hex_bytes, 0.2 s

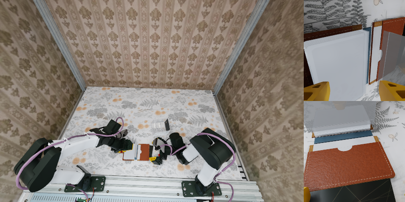R 13 823 301, -89 44 14, 17 3 99, 92. L -134 798 300, 58 81 -2, 81 -58 -2, 48. Camera 837, 1 76 65, 100 -1 0

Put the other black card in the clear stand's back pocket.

7FB8018028067EF7FE0018058008008008008007BE
